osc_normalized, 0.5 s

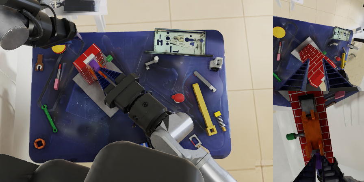R 338 174 192, 42 87 -26, -87 46 15, 14. L 399 260 237, 30 -32 -90, 40 -81 42, 34. Camera 138 -1 1166, 18 5 -98, 28 -96 0

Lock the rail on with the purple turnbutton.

[0.017, -0.008, -0.005, -0.117, -0.191, 0.011, 1.00, 0.000, 0.000, 0.000, 0.000, 0.000, 0.000, 0.33]
